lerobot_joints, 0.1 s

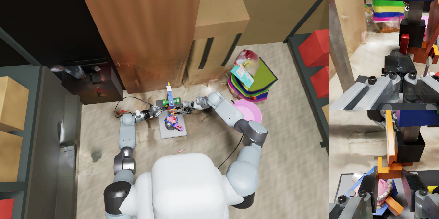R joints -18 57 -42 50 33 20 -59, 493 -58 187, 0 85 -52, 100 2 3, 28. L joints -141 84 153 -37 2 -29 72, 529 -19 191, 28 -95 -15, -96 -28 -1, 0. Camera 51 38 1493, 34 -2 -94, -11 -99 -1
{"right_j1.pos": -17.9, "right_j2.pos": 56.9, "right_j3.pos": -42.3, "right_j4.pos": 50.1, "right_j5.pos": 32.8, "right_j6.pos": 19.5, "right_j7.pos": -59.5, "right_grip.pos": 28, "left_j1.pos": -141.2, "left_j2.pos": 83.7, "left_j3.pos": 152.5, "left_j4.pos": -36.5, "left_j5.pos": 2.3, "left_j6.pos": -29.1, "left_j7.pos": 72.2, "left_grip.pos": 0}

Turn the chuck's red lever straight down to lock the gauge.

{"right_j1.pos": -18.0, "right_j2.pos": 56.7, "right_j3.pos": -42.3, "right_j4.pos": 50.6, "right_j5.pos": 32.6, "right_j6.pos": 19.8, "right_j7.pos": -58.9, "right_grip.pos": 43, "left_j1.pos": -139.5, "left_j2.pos": 81.7, "left_j3.pos": 151.4, "left_j4.pos": -39.1, "left_j5.pos": 0.5, "left_j6.pos": -28.2, "left_j7.pos": 74.7, "left_grip.pos": 0}
